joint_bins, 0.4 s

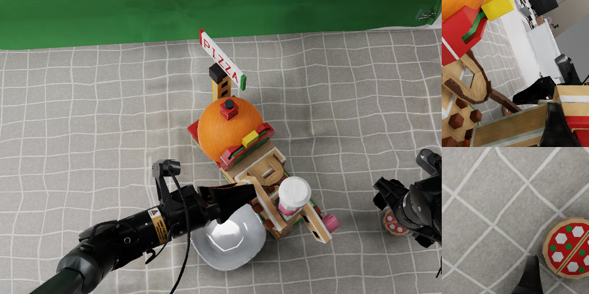R joints 6 93 -53 -10 47 62, 303 -292 47, 12 -13 -98, -76 -65 -1, 64. L joints -22 104 -46 57 -61 -93, 334 -9 160, 35 -93 -12, -37 -26 89, 31. Camera 94 41 929, 38 -3 -92, -7 -100 0

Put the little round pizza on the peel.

127 133 131 127 120 129 163 128 128 128 128 128 128 46
